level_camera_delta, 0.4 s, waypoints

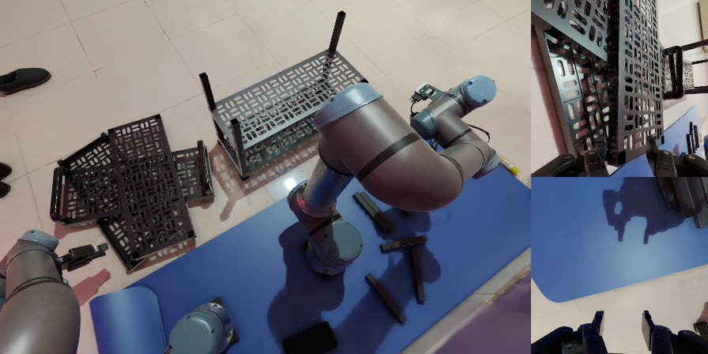R 563 815 579, 11 92 39, -98 17 -13, 45. L -515 879 126, 68 59 44, 56 -80 22, 48. Camera 1003, 0 92 40, 100 0 0

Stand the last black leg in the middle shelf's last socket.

R536565295455518496501 L500500500500500500499
